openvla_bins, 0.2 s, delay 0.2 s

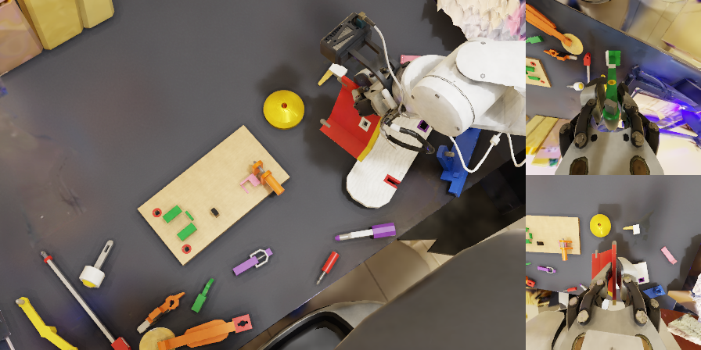R 151 -128 891, -35 -11 93, 72 -67 19, 6. L -269 321 771, 0 27 96, -57 79 -22, 17. Camera 1001, 0 -27 -96

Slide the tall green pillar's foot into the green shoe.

127 129 128 132 129 121 0 132 119 131 126 127 132 0
